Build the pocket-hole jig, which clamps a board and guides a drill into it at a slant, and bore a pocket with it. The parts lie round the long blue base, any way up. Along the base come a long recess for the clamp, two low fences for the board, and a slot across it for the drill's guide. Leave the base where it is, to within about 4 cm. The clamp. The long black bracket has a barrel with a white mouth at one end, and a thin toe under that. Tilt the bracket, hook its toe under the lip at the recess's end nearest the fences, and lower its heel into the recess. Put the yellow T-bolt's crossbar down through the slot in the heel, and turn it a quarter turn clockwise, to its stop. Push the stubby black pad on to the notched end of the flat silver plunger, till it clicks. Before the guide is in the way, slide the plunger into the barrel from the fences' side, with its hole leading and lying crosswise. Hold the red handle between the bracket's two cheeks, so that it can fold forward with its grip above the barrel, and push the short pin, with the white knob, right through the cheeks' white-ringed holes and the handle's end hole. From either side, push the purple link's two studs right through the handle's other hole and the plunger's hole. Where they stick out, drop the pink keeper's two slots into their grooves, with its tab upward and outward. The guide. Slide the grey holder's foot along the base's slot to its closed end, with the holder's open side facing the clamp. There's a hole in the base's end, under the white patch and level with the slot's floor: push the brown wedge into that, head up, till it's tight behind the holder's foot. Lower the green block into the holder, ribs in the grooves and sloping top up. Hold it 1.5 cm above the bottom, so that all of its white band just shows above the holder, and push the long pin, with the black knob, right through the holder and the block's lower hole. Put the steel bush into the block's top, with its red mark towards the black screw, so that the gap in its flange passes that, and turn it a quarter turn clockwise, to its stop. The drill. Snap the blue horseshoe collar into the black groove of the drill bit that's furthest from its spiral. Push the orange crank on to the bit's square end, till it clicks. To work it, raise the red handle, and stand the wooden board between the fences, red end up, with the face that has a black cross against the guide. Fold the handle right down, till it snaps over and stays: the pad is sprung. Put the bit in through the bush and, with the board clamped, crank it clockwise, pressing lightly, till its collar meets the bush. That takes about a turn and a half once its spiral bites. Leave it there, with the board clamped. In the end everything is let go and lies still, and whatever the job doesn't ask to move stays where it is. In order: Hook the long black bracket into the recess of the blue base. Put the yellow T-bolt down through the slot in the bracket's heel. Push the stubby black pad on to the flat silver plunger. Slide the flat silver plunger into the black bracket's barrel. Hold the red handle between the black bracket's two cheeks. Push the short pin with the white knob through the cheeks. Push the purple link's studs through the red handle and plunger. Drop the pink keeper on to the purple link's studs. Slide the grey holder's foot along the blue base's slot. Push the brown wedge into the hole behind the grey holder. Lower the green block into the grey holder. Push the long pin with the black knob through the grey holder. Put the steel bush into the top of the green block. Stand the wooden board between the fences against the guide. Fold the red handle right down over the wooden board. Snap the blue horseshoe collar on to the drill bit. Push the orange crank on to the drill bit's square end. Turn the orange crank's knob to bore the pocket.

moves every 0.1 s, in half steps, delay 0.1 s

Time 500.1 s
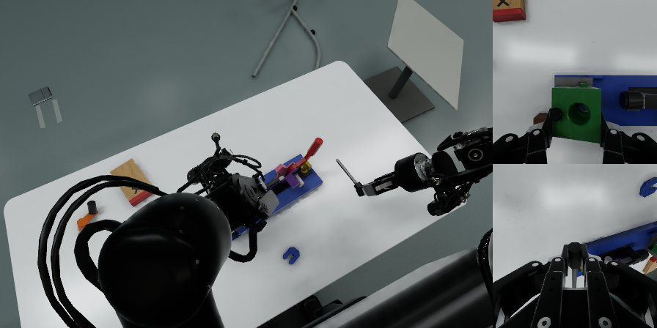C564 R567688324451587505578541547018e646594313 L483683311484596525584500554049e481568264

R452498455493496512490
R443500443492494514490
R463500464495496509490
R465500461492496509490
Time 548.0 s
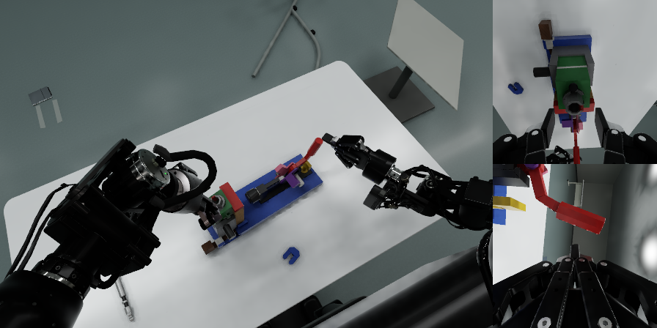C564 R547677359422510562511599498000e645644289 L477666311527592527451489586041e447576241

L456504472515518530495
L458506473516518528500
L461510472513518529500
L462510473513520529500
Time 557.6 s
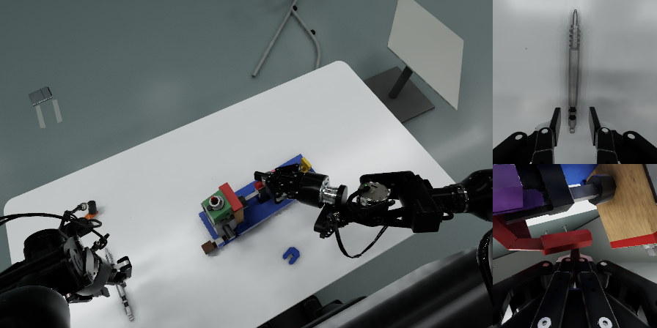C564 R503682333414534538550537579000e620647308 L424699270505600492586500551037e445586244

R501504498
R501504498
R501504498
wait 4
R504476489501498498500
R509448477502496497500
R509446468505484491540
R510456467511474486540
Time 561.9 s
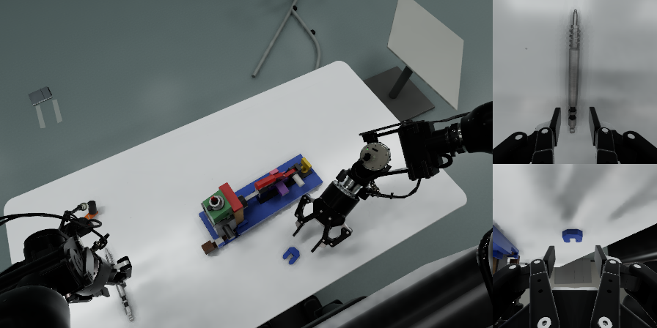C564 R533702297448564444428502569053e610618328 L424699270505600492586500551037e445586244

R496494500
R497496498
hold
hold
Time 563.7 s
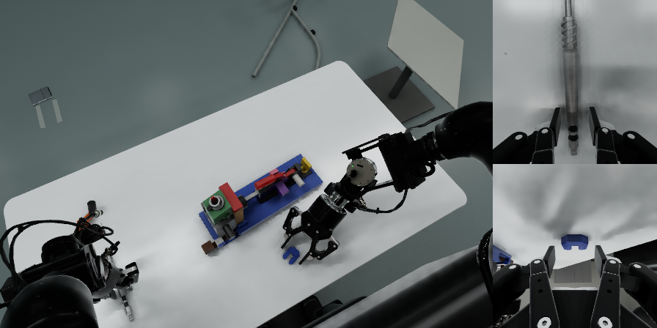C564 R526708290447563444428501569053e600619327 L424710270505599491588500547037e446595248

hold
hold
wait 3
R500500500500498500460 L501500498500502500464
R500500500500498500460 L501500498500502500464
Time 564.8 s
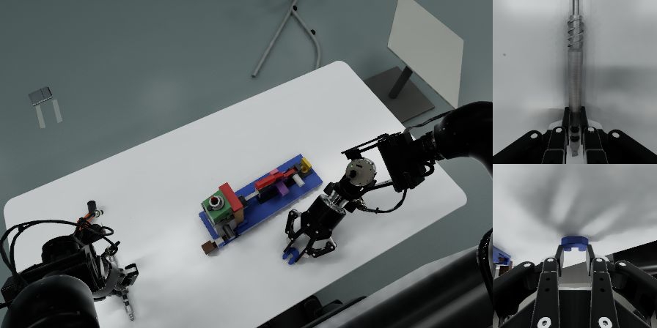C564 R526708291447564444428501569031e599619327 L424711270505599491589500546014e446595248

hold
hold
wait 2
R500470500 L499484502
R500440500 L499470502
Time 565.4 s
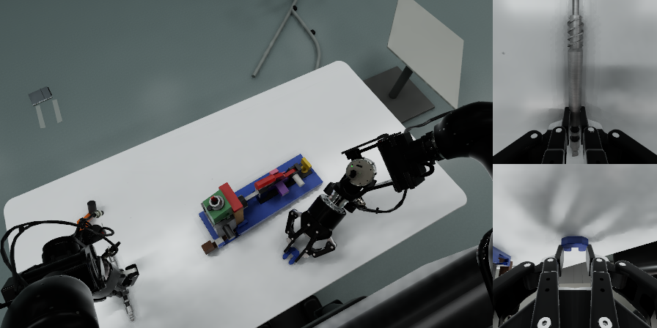C564 R527707290448564444427501569031e600618328 L425710270505599491589500547014e446594248

R495452504 L497470501
R498482503 L498480499
L498484499
Re487486502 L500484500
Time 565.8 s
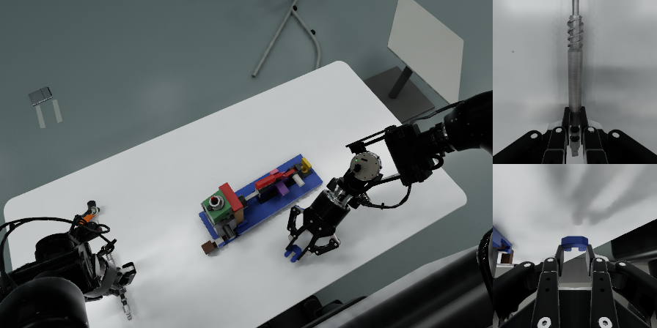C564 R526701291447564444427501569031e601614329 L425705270505599491588500547014e446590247

Re485484502 L500484500
L500490500
R496498500 L498496499e507494509
Le508496510
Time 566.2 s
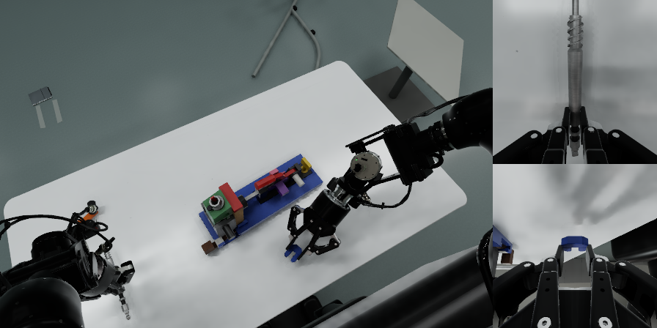C564 R526701291447564444427501569031e600612329 L424703270505599491588500547014e446589247

hold
hold
hold
hold
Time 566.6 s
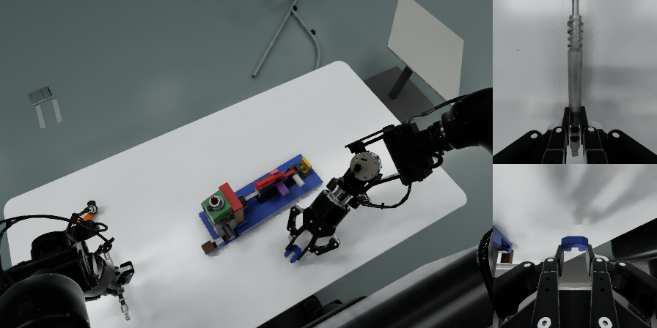C564 R526701290447564444427501569031e600612329 L424703270505599491589500547014e447588248

hold
hold
R490466506492508505490 L518460517505490499490
R479430511485518510490 L533420534509478496490
R473424519480522514490 L542406551514470496490
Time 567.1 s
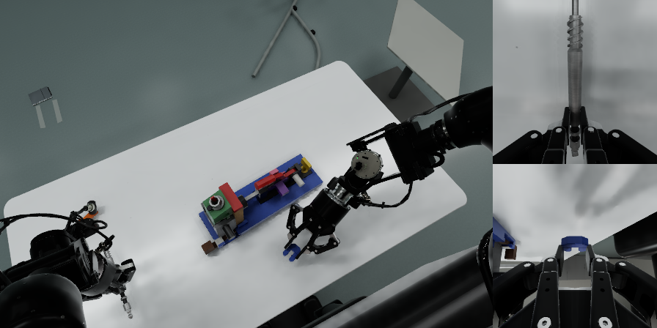C564 R524694292442559444432503573031e602611329 L428696273507600494584497554014e448582247

R472436520477524515490 L546412555514468496490
R475446522477524515490 L551420556513468494490
R477448523477524515490 L550426557513468494490
R478448529477524515490 L550432553511466493490
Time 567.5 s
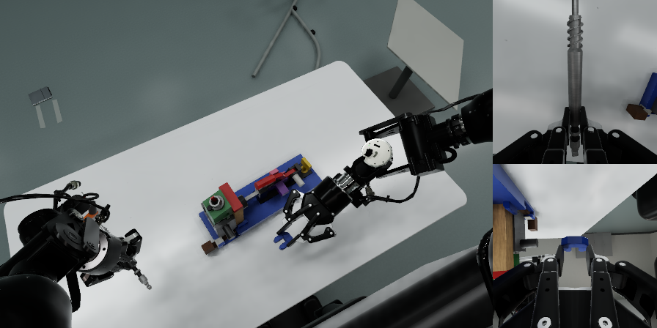C564 R518682296427543447445508583031e608610329 L439680284512599506567487573014e454569245

R480448530477522515490 L547436554511466493490
R480450534477522515490 L548440552511468490490
R480450537478524513490 L550442553511468490490e522468490
R484452539478524513490 L548446552509468489490e521472489
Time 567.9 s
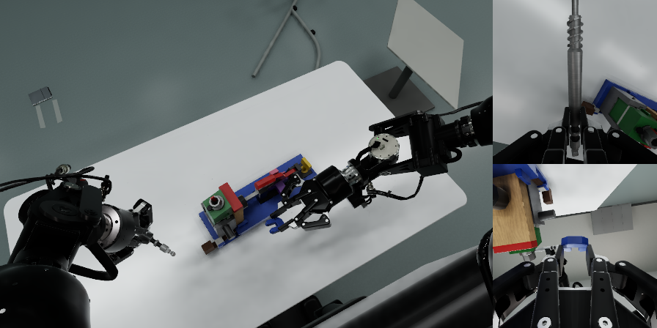C564 R513671303415527455459518589031e613612328 L449668295516597517545477586014e460561244

R483450541477524515490 L553446552511468486490
R486452543477524515490 L549452550510468487490
R487452546479522516490 L549452550508468486490
R490452548478522517490 L552454549507470483490
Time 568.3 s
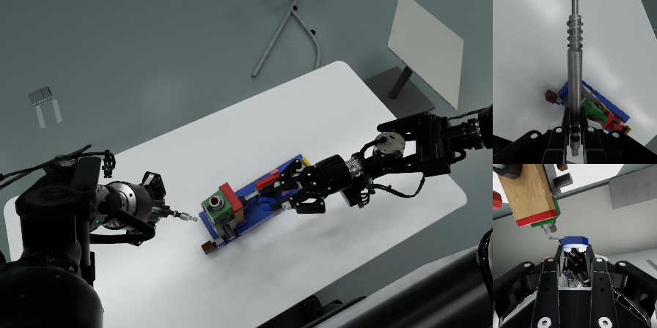C564 R509661312406511468472529592031e617614327 L459657306521594529519467593014e465556243

R491450550478524517490 L552456549509470485490
R493454551479522516490 L549462547507470483490e527484505
R493454551480522514490 L548464545506472482490e525488505
R498470534488514509490 L528478528503484490490
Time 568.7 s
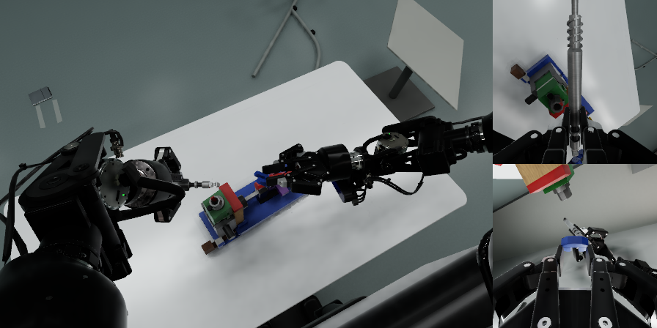C564 R507651323401496483483540590031e619617326 L469649316525589539493462592014e469553243

R498468534488514512490 L529478529504484489490
R495458548483518513490e515522490 L539474537505474484490
R496466535487514511490e513520489 L532480528504482489490
R492464537489512510490 L530484525504486489490
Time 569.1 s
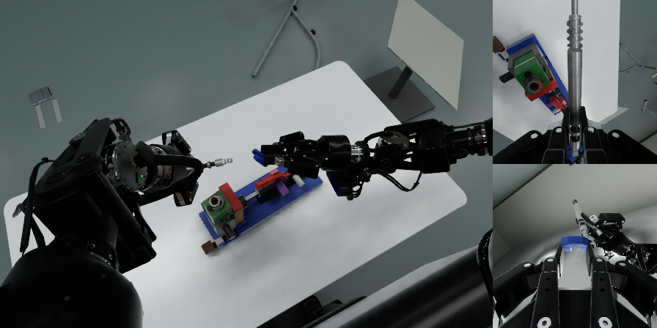C564 R506644330401488494489547587031e621619325 L476645322527585545478460589014e471552244

R486456543489512510490 L533482531504480486490
R482454543489512510490 L534482529504482486490
R489474522494506506490 L535484530505482484490
R498492503e505512496 L534484529503482483490
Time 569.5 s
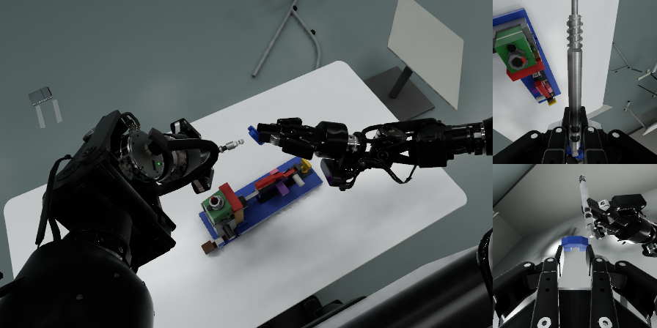C564 R504637338402482503493553585031e620620325 L482641329529580552461461583014e472552244

Re509512493 L531488526502486485490
L518494517502490492490e488506500
L513498513501492494490e487508499
L516498512501492491490
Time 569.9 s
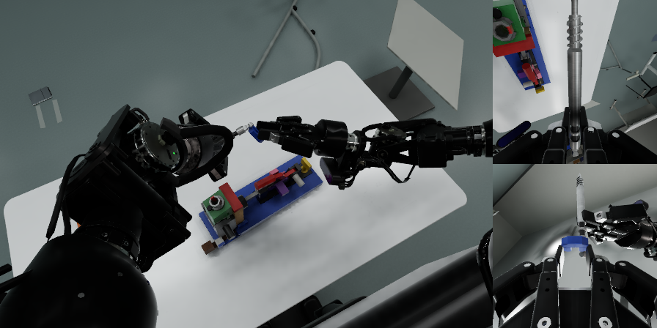C564 R504637338402482503493553585031e621621324 L487639333530578555451463579014e472553245

L515498514501492491490
L512498512501492494490
L510498511501494494490
L514500508501494494490
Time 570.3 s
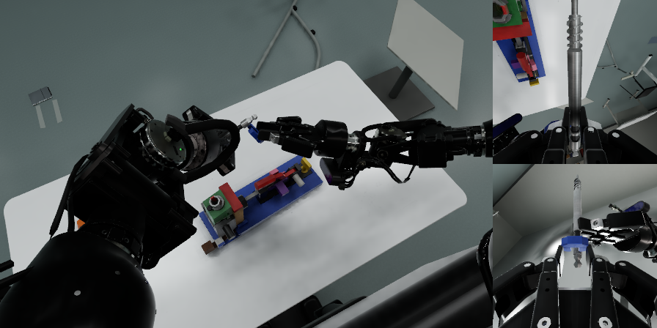C564 R504637338402482503492553585031e621622324 L489638335531575558445465576014e471553246

Re506512494 L513500510501494494490
Re506514494 L512500507499496495490e488508500
L505500503e488508500
hold
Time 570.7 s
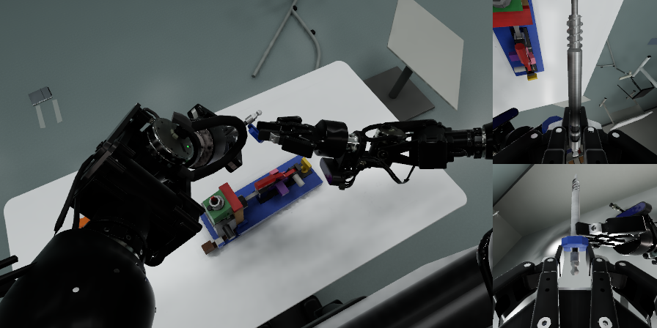C564 R504637338402482503492553585031e622623324 L491638337532574559441467574014e471554246

hold
hold
R493494503500506504490
R490490506499510509490
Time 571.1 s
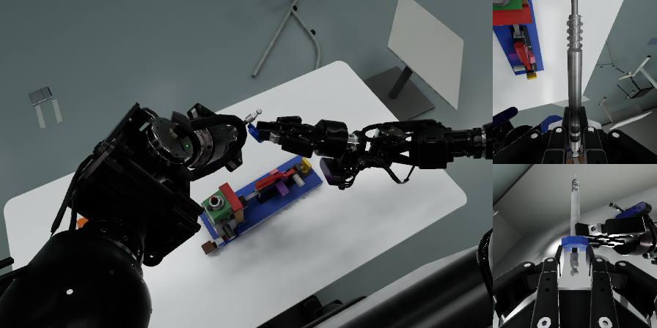C564 R503637338402481505494553585031e621623323 L491638337532574559441467574014e470554246

R491490504500506507490
R492492505
R494492506
R494490506
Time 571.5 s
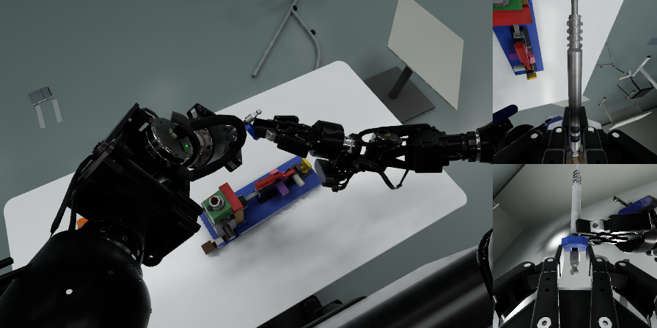C564 R502635339403478507494553585031e620625323 L491638337532574559441467574014e470554246

R494490506
R494490506e498510496
R495494504e500510496
hold
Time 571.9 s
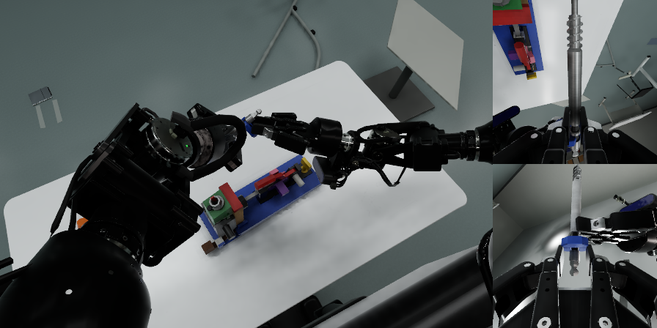C564 R501634339403478507494553585031e619625323 L491638337532574559441467574014e470554246

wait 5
R499496502
R495494504
R494492506
R492490505
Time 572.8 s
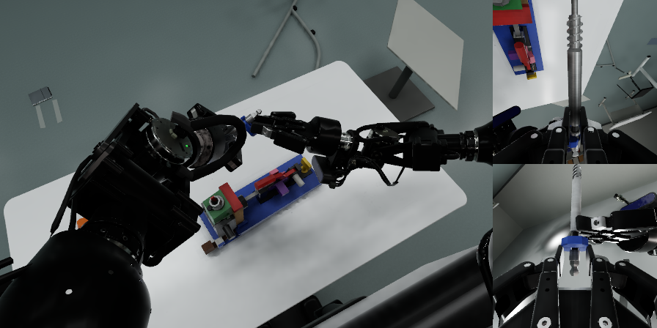C564 R500633340403478507494552585031e619625323 L491637337532574559441467574014e470554246

R492490505
R492490505
R495492504
R497496501
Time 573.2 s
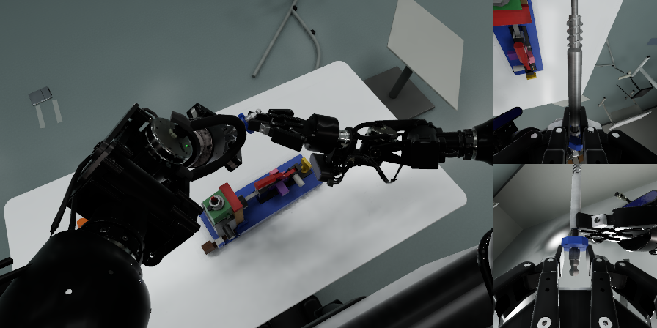C564 R499632340403478507494552585031e618625324 L491638337532574559441467574014e470554246

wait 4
R499498502498500499514
R500498500498500499513
R500498500501500498512
hold
